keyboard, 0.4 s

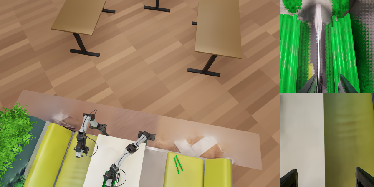R -579 1852 165, -11 82 -56, -98 0 19, 68. L -332 2061 -104, -25 75 -62, -97 -15 21, 27. Camera 2421, 0 91 41, 100 0 0

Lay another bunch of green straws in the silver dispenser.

L> d1 r9
